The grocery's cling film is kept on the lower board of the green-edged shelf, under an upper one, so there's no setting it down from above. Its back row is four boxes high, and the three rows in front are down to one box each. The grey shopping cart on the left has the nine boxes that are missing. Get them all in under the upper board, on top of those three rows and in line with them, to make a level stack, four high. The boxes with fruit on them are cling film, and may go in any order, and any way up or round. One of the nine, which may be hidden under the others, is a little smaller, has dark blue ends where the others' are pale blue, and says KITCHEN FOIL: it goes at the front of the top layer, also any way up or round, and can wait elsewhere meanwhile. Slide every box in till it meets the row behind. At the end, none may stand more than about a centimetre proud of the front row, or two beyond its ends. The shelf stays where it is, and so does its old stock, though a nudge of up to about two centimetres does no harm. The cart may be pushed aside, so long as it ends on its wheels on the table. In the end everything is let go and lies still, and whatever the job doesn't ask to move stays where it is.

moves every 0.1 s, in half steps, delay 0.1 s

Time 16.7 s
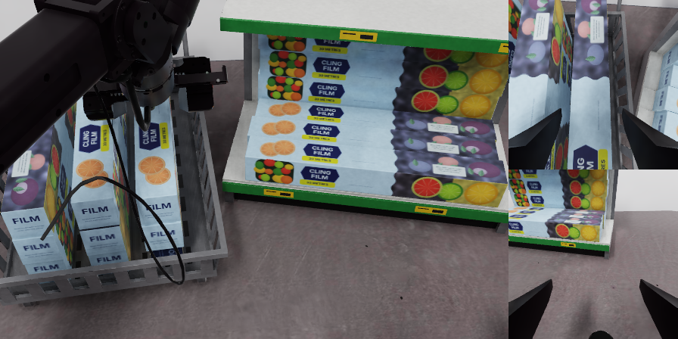C545 R576627332496526597600502503092 L468613392490580559599500516064

L499508514
L499508514
L501504510
L504502506
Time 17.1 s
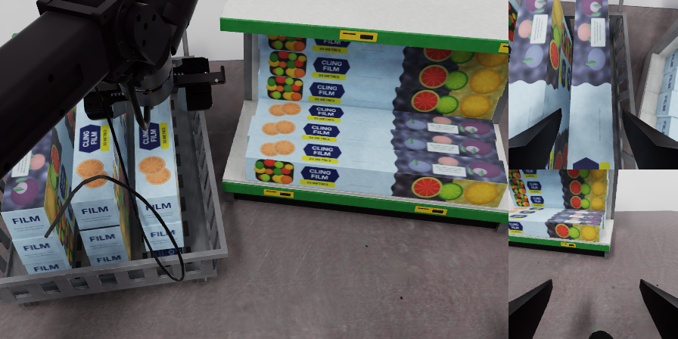C545 R576627332496526597600502503092 L467615394490580559599500516064

L504500504
L502500504
hold
hold
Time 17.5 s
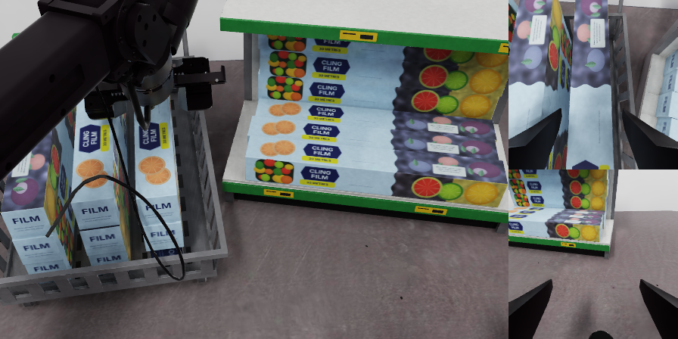C545 R576627332496526597600502503092 L467615395490580559599500516064

hold
hold
L500500500498500500460
L500500500500500500460
